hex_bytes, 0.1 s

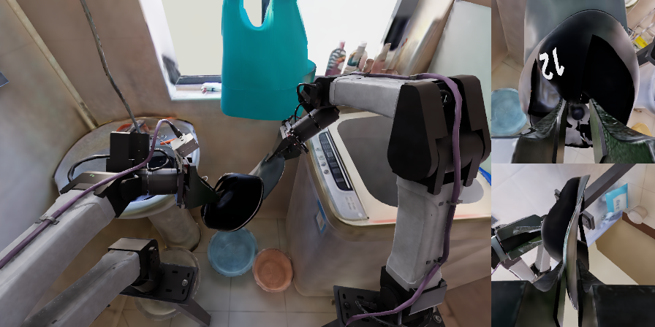R 56 395 389, -78 60 -17, 62 73 -30, 10. L -94 413 293, 88 36 30, 42 -34 -84, 24. Camera 1034, -3 73 69, 100 3 0

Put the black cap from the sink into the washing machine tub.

800800800800800800FFF8008008007FC7EF8274E6
